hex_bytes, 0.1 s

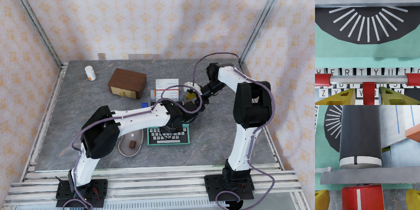R 167 762 520, -64 76 -13, -3 15 99, 70. L 61 778 400, -2 94 34, 100 0 4, 17. Camera 866, 1 83 56, 100 -1 0

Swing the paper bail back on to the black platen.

8058027FA800800800408800800800800800800DF4
